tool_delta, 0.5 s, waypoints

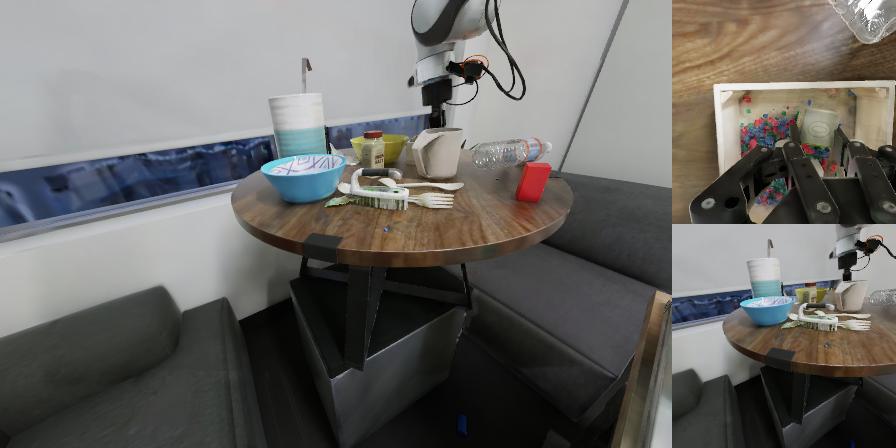R 288 128 663, 16 98 -11, -47 -2 -88, 32. Camera 168, -3 47 88, 100 7 0

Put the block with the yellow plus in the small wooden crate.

R503494505502499498468
